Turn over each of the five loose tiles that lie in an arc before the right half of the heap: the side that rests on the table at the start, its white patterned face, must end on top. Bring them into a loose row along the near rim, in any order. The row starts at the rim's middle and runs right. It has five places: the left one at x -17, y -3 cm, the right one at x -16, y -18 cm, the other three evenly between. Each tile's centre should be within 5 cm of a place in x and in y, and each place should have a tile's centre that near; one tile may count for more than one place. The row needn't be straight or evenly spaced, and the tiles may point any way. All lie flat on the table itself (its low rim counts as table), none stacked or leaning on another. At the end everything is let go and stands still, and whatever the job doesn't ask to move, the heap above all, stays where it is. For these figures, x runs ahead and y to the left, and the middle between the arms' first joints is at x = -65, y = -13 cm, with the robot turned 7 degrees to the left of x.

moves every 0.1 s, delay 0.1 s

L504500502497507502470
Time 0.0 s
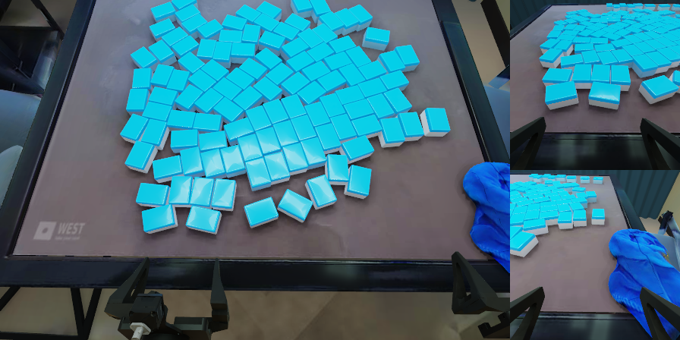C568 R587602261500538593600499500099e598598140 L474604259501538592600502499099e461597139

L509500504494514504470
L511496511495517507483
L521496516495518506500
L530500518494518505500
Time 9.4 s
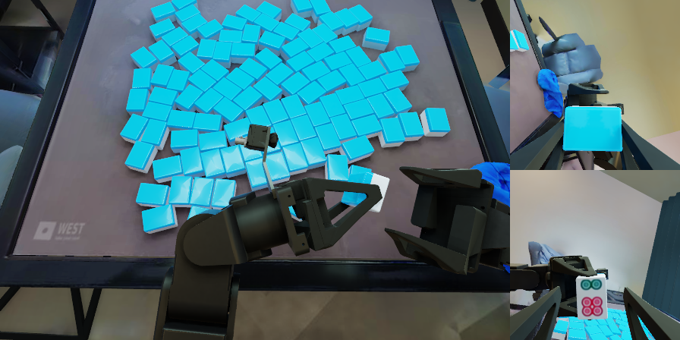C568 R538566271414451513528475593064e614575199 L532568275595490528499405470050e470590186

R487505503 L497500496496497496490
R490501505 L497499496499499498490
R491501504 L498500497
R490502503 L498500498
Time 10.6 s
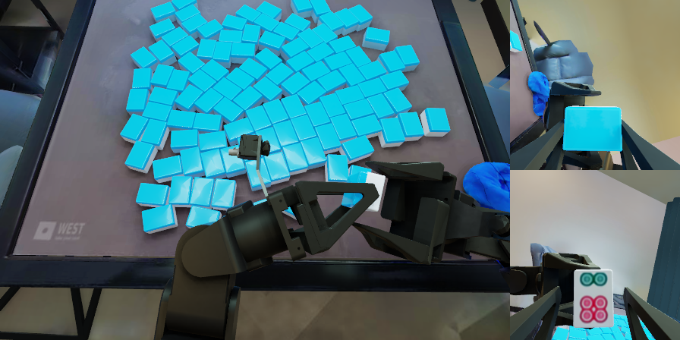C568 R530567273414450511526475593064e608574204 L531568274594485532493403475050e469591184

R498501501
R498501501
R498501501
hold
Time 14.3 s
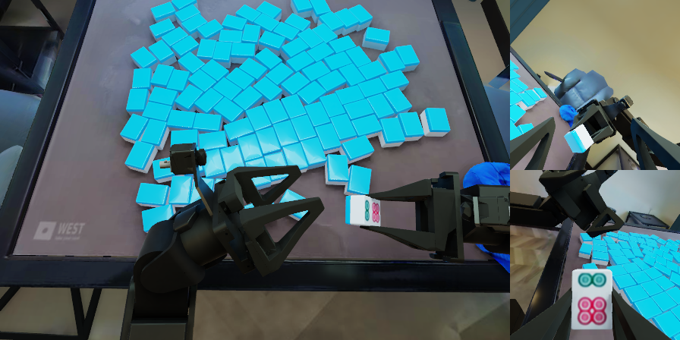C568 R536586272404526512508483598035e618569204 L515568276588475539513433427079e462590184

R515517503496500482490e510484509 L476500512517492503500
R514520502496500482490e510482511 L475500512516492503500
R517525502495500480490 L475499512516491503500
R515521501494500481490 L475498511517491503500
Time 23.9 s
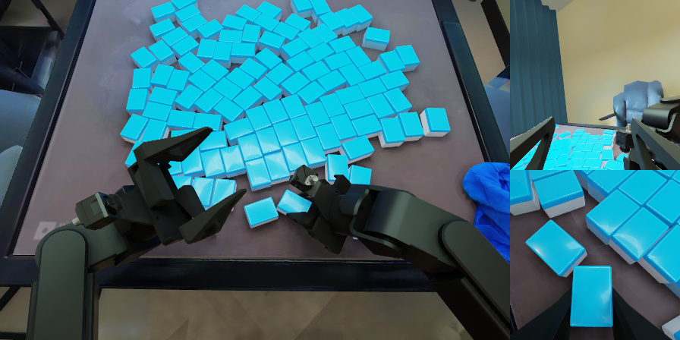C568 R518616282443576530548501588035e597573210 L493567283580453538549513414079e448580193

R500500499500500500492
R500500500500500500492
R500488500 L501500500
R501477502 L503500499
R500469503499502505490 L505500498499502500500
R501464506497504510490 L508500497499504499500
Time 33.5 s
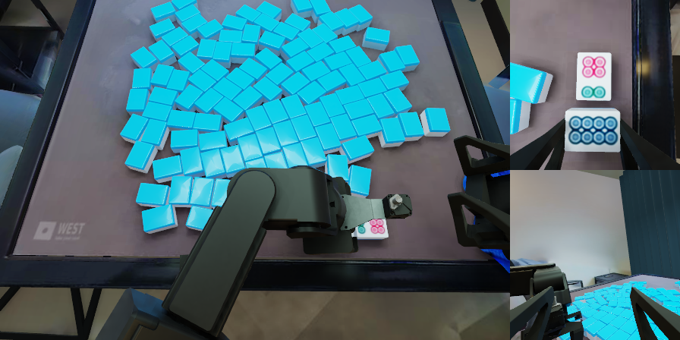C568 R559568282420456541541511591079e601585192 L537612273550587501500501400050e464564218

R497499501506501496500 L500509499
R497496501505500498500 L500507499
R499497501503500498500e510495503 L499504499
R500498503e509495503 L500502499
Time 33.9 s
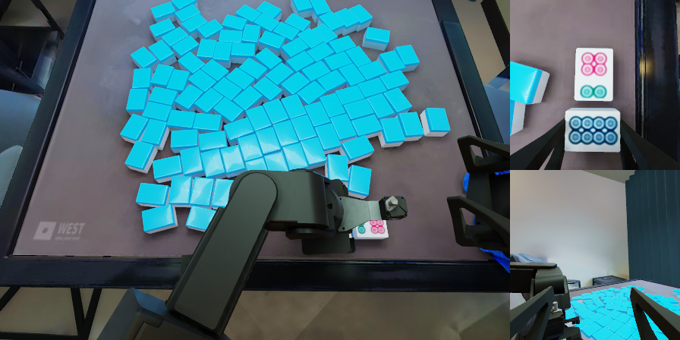C568 R558568281419456539542504591079e606584192 L537614273550587500500500400050e465564218

R500497501 L500502499
R499496502 L500502499
R499496502 L500502499
R500496502 L500502499
R500497502 L500502499
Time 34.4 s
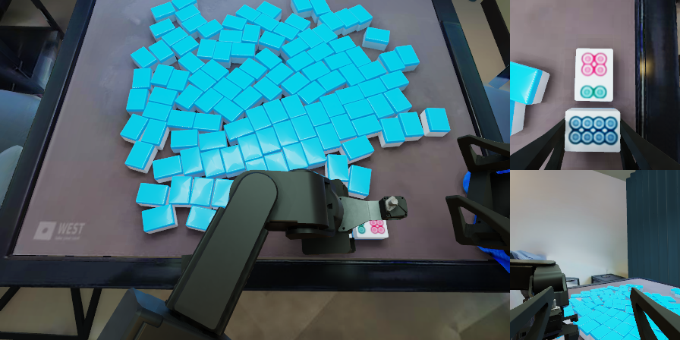C568 R559568282418457539542503591079e608583192 L537614273550587501500500400050e465564218

R499498501 L500502499
L500502499
L500502499
hold
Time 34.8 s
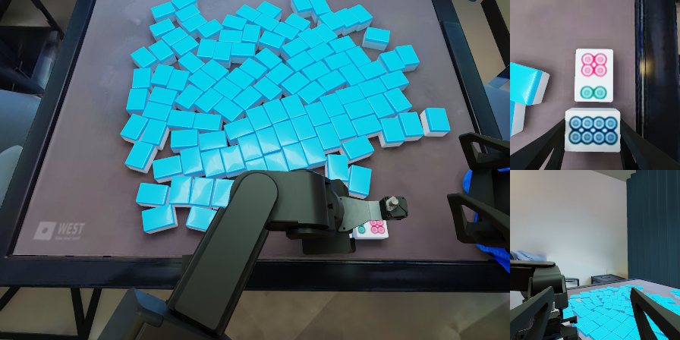C568 R559568282418457539542502591079e608582193 L537614273550587501500501400050e465564218

L499501499500500500521
L499501500500500500521
L499500500500499499515
hold
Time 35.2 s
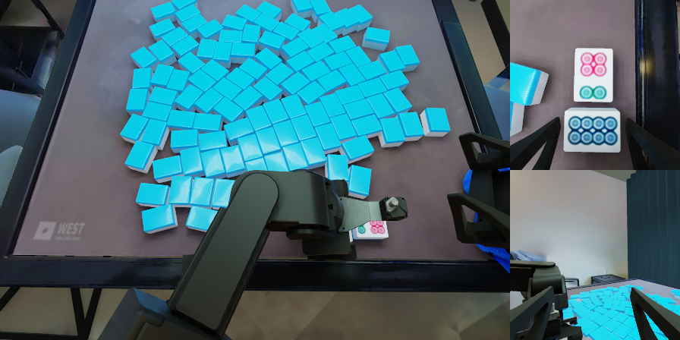C568 R559568282418457539542502591079e608582193 L537615273550587501500501400068e465564218

hold
hold
hold
L501487503
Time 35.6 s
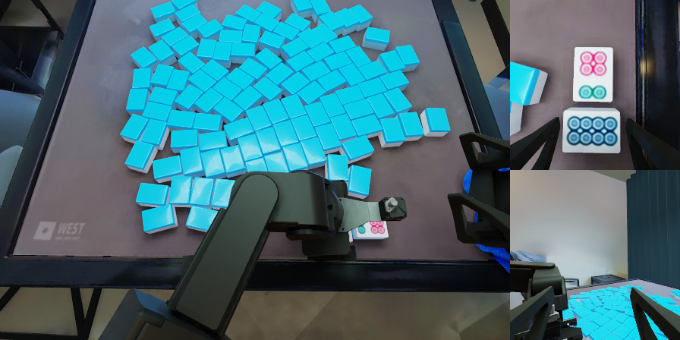C568 R559567282419457539542502591079e608582193 L537615272550587500500500400069e465564218

L503475505
L493469510502498499500
L483469513503495498500
L469479513503491497500
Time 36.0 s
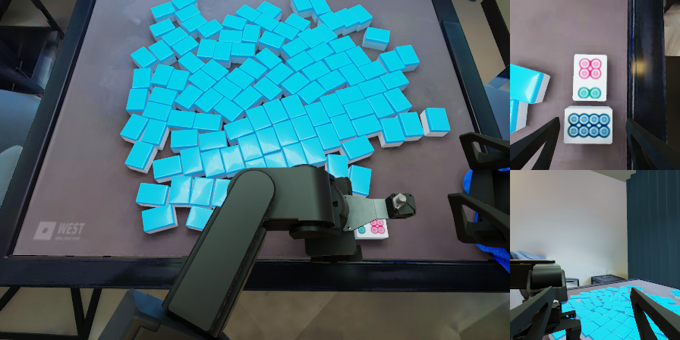C568 R559567282419457539542502591079e608582193 L537609272550587499502498400069e463564217

L459492510502489497500
L457501504501489497500
L472503500500493498500
L474498503501493498500
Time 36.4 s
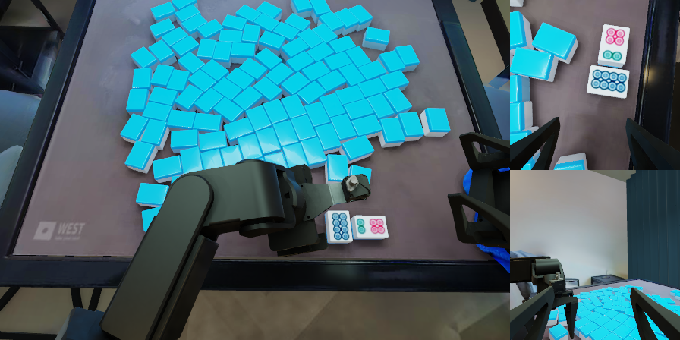C568 R559567282419457539542502591079e608582193 L522607275552585508515500401069e453566212

L473495506502491497500
L469495505502491497500
L470501502500492498500
L483499501500496499500
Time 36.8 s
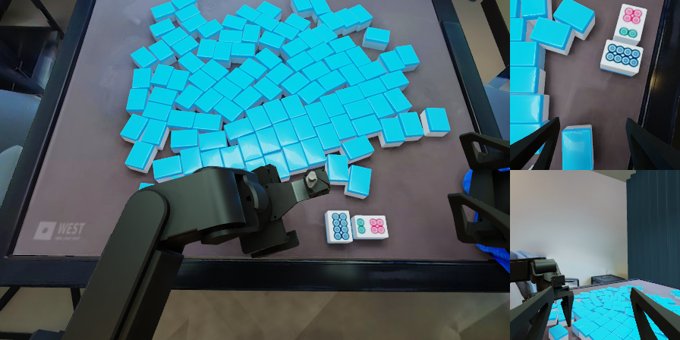C568 R559567282419457539542502591079e608582193 L513606277553584515526500403069e447568207

L488498502501497499500
L488498504502497498500
L485501503501496499500
L485503502500497500500
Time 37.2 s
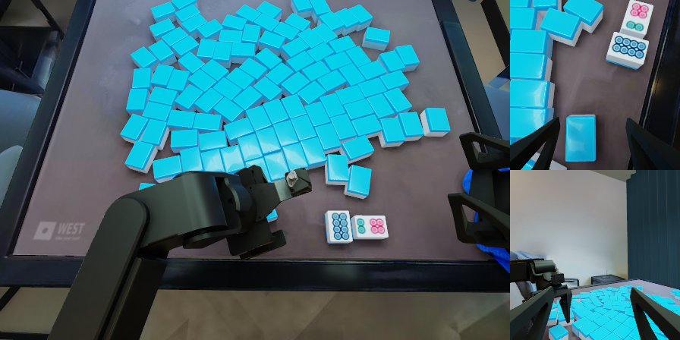C568 R559567282419457539542502591079e608582193 L509606277555582517530500405069e444569205

L488501501500498500500
L488501502501497500500
L491503502
L494506501
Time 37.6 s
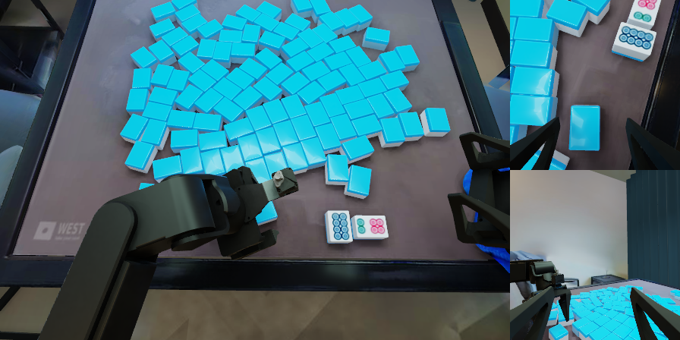C568 R559567282419457539542502591079e608582193 L506608277554582519532500405069e442569204

L497503502
L497501501
L497501501
L497501501
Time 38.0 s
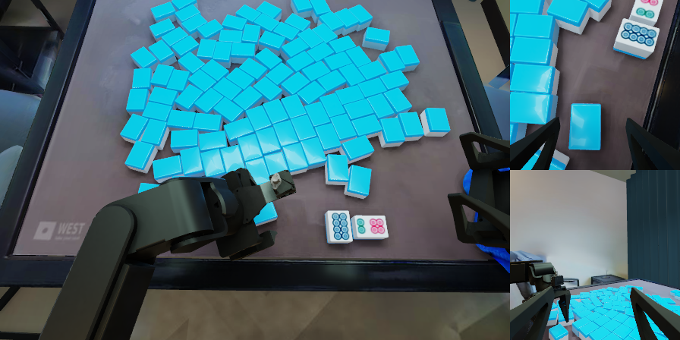C568 R559567282419457539542502591079e608582193 L505608277554582520533501406069e442570203

L497501501
L497501501
L497501501
L497501501
L497501501
L498500500
L498500500
hold
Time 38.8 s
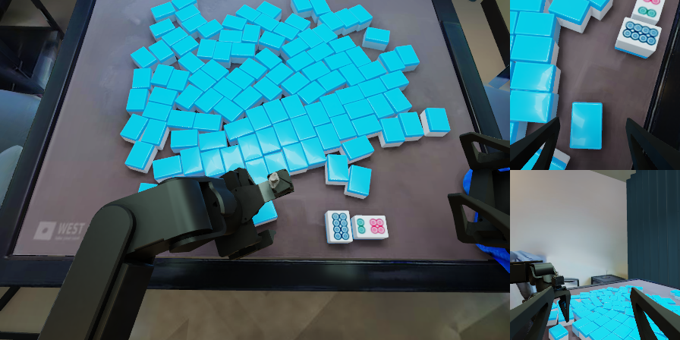C568 R559567282419457539542502591079e608582193 L505609278554582520533501406069e442570203

hold
hold
hold
L500501501500501500486
L499501501500502500486
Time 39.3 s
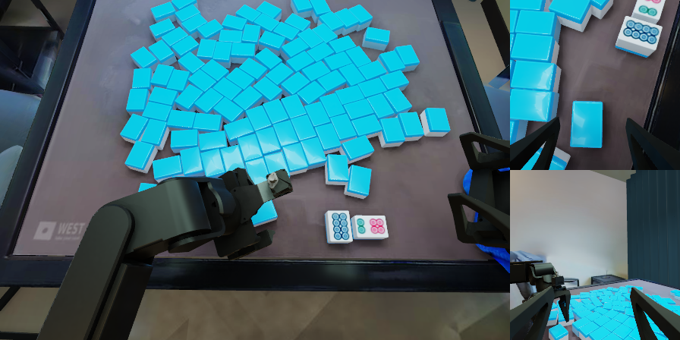C568 R559567282419457539542502591079e608582193 L505609277554582520533501406066e442570203

L498507503499501501493
L499510504
L500509504
L503506503
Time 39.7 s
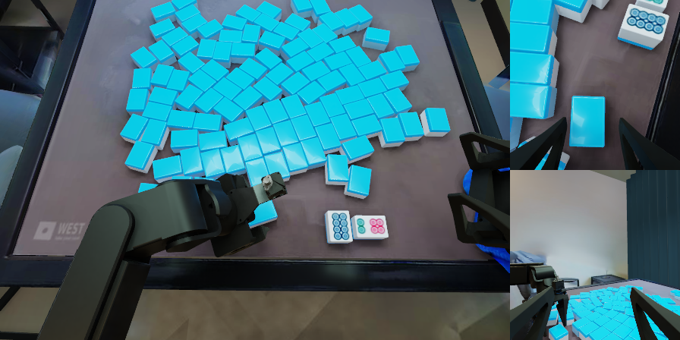C568 R559567282419457539542502591079e608582193 L503612278554582519533500406054e442570203

L504505503
L505505503
L506505503
L507504503
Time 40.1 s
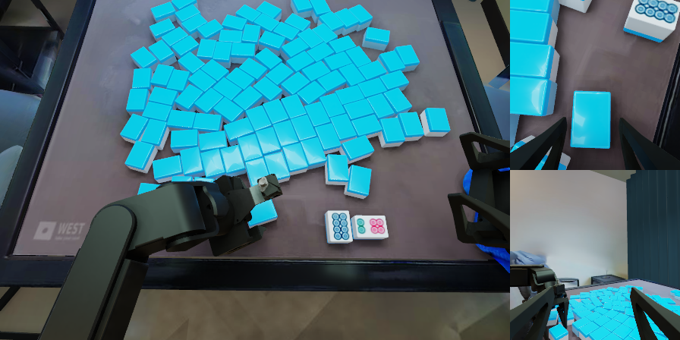C568 R559567282419457539542502591079e608582193 L502615278554582520534500406054e442569203

L507503501
L507503499
L507503499
L507502499
L507503499
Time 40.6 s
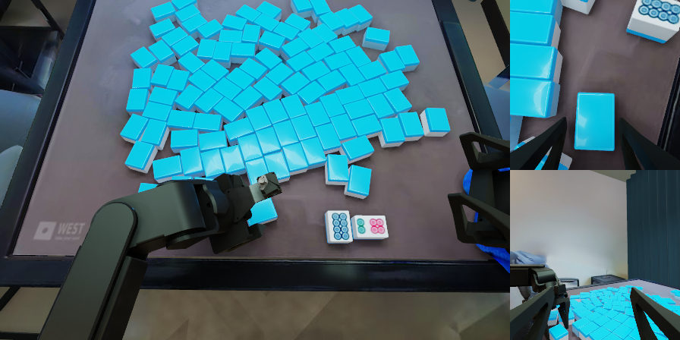C568 R559567282419457539542502591079e608582193 L502615279554582520534501406054e442569204

L506502499
L503500500
hold
hold
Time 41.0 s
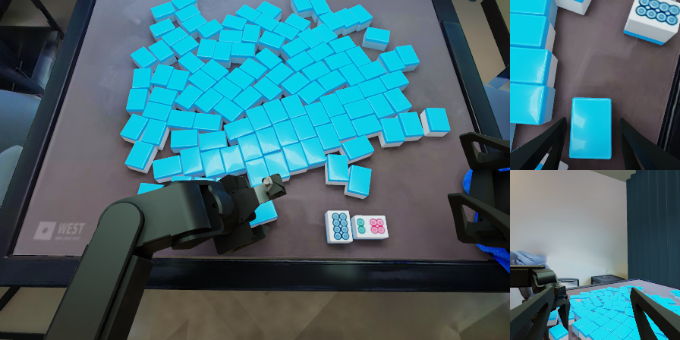C568 R559567282419457539542502591079e608582193 L504616279554582519533500406054e443569204

L501499500501500500472
L501499501501500499472
L501499500500501499484
L500499500500500500492
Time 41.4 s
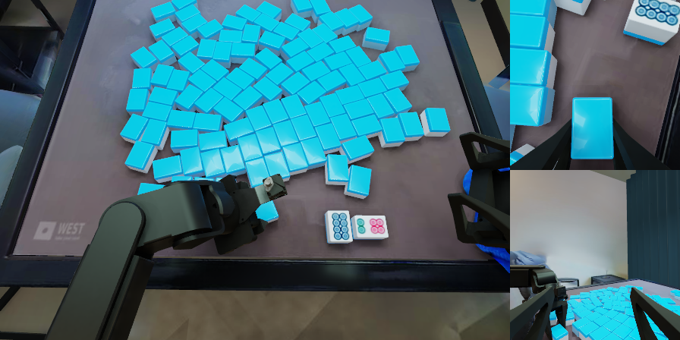C568 R559567282419457539542502591079e608582193 L504616279554582519533500405035e443569204

L500498501501500500492
L500499501501500500492
R500501500499499500500 L500488502
R499501500499499499500 L501476504
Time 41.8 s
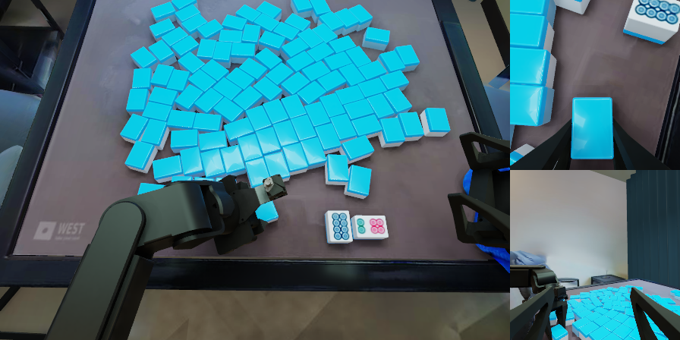C568 R559567282419457539542502591079e608582193 L504616278554582518532500405035e443569204

R498502500499498497500 L503469507500499496490
R498502499499496496500e513491506 L503466509499497494490
R496503499499495495500e516489507 L501476508496494490490
R496507498498495493500 L505485504493492485490
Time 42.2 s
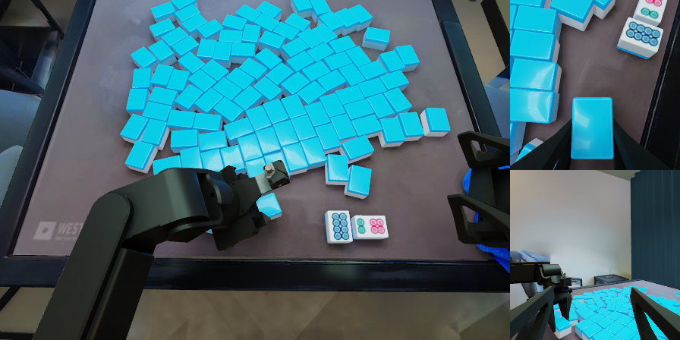C568 R557566281416459535538501592079e609581194 L505608279558580515534493406035e443568205

R495509498498496495500 L505492501490491485490
R493509498498496495500 L505497499489491485490
R493511498497496494500e511490506 L506498496488491485490
R494510498497496494500e513489506 L507497496488491485490
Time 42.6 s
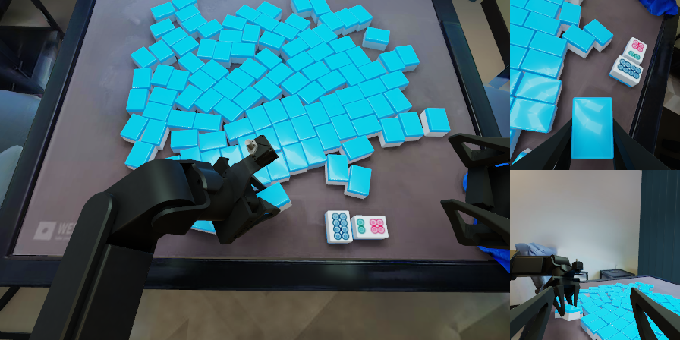C568 R554566280412463530533499594079e612578196 L508602280572568513541473413035e444570204

R493514496497495492500 L509494497489491485490
R493511497498496494500 L510492497489491485490
R491510497498495495500 L511491496489491485490
R491511497497495494500 L512489495490491484490
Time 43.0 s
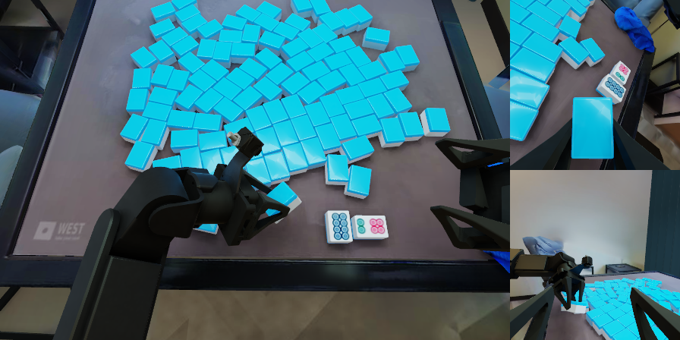C568 R551568279408469526528498596079e615575198 L512599279584553513544450426035e447575201

R491512497497496494500e508490507 L514485495492492484490
R491511497498496495500e509489507 L514484495491492484490
R491514494497495492500 L514483495491492484490
R493510497498496494500 L513483495492492484490e508513485
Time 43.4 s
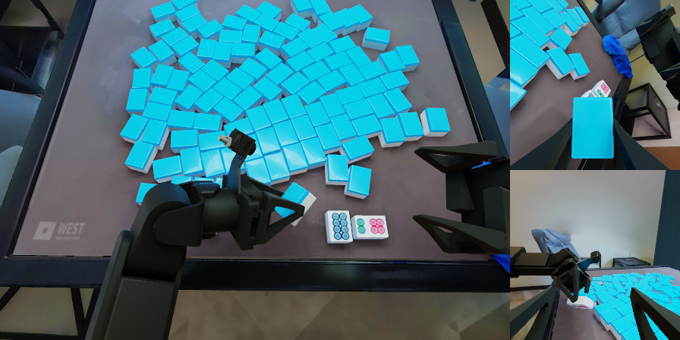C568 R547571277405476520521498598079e617572201 L517595277592536516539429441035e451580195

R492508496498496496500 L513483495491491484490e508513484
R491511497498496493500e505489509 L512486495491492486490
R491510497498496495500e506488509 L514483494492492484490
R492513495498495493500 L513483495492491484490
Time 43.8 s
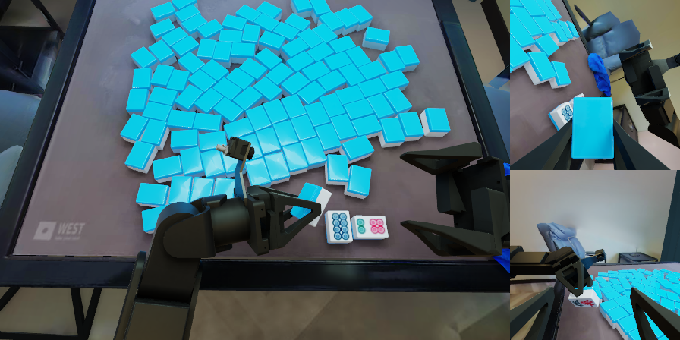C568 R543572276403481515516497599079e617570203 L523590276595519524528414457035e456585190

R496511498497497494500 L510483495492491484490
R495510498497496494500 L510484496491492484490
R494508498498496495500e503488510 L509484497491491484490
R494508499498496494500e504486511 L507484497491491484490
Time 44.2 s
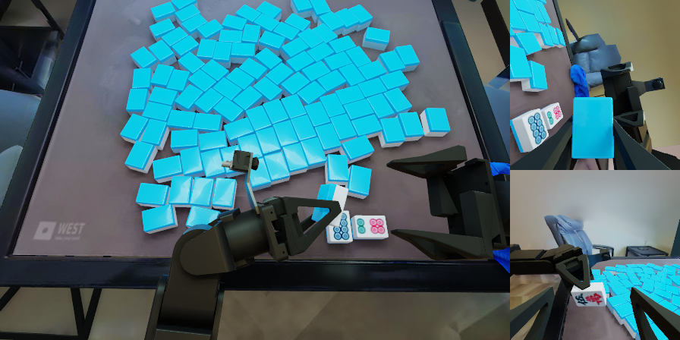C568 R540574274401488509510498599079e617568206 L528586275594503534512404474035e464591183

R496511497498496493500 L505487495491491484490
R500509499498497494500 L504488497491490484490
R500510499497496494500 L503489497491491484490
R499508500498497494500e503484511 L502490498491491484490
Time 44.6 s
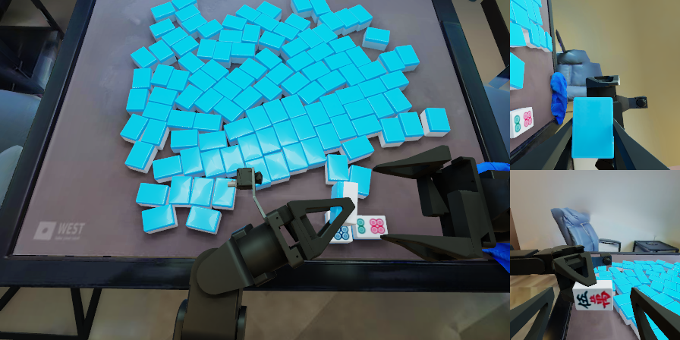C568 R537575273400494503503498600079e617564209 L531582274588489546493401490035e472595176

R493509502498498495500e500487511 L498492499493492487490e507504486
R491513498498498495500 L497495498495494490490e498503490
R490512500498499497500 L498499497497497496490
R491510499 L498500497498498498490
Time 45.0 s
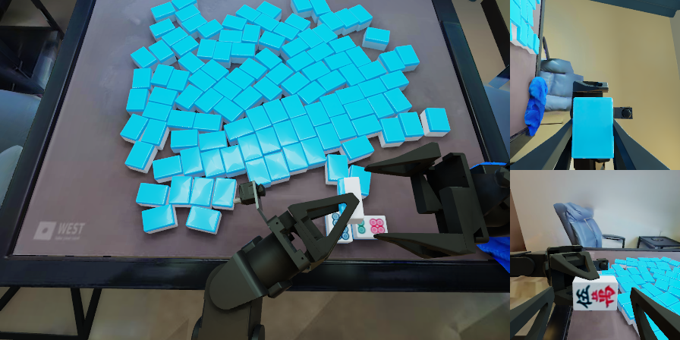C568 R535576273400498501501499600079e617560212 L532579275580479556476403499035e477596172

R491510499 L498499498
R494508501e499494505 L497497498e487499500
R493508500e499494505 L497497499e484499501
R494509499499499497500 L498501497
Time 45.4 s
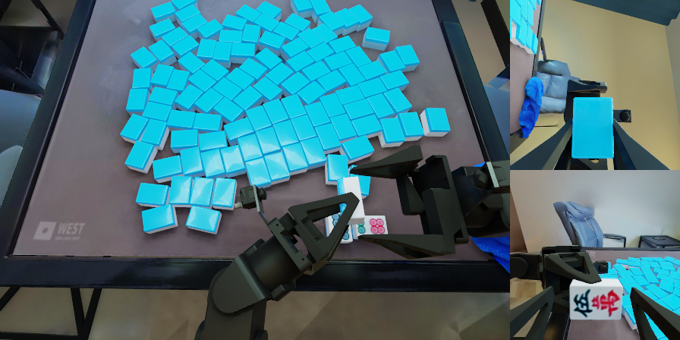C568 R531577273400498500500499600079e615560214 L532579274579478558473404501035e477597171

R495507501 L495499500
R495507500 L497497500
R496506500 L498499500e489499502
R498506500 Le489499502
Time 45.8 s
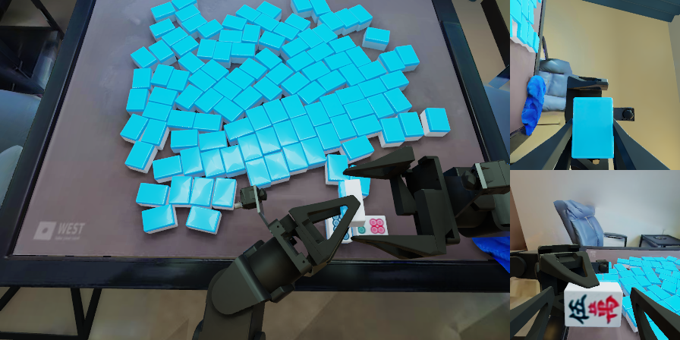C568 R529578273400499500500499600079e615559214 L532579274579478557474404500035e474596171

R499506500 L500502499
R499506500
R499506500 L502499500
R499505500
